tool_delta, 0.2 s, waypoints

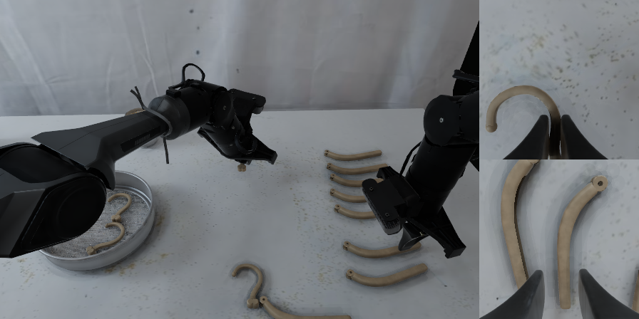R 256 432 323, 0 100 0, -25 0 97, 28. L 10 431 526, 28 85 45, 85 0 -53, 8. Camera 485, 0 64 77, 100 1 0

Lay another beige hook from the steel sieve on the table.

R500500500500500500501 L502500498500501500492
